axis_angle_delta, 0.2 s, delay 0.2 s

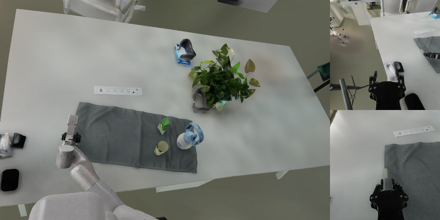R 517 -19 27, 69 -15 -71, -21 -98 0, 30. L 462 324 120, 77 -24 -60, -28 -96 2, 70. Camera 15 14 1236, 43 -39 -82, -19 -92 34

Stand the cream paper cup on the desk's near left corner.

right position: -1.3 -2.7 4.7; rotation: -0.38 -0.72 -0.58 0.9; gripper: 3.5
